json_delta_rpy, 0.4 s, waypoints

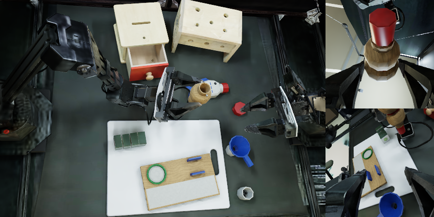R -50 -154 186, -3 92 -39, 87 -16 -46, 62. L 7 -19 218, -21 -82 54, 97 -26 -1, 52. Camera -252 200 863, 32 -18 -93, -6 -98 17

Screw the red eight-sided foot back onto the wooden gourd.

{"right": {"position": {"x": 36.5, "y": -30.0, "z": -45.7}, "rotation": {"roll": -25.4, "pitch": -1.9, "yaw": 8.7}, "grip": 1.00}, "left": {"position": {"x": 0.1, "y": -0.1, "z": -0.1}, "grip": 0.64}}
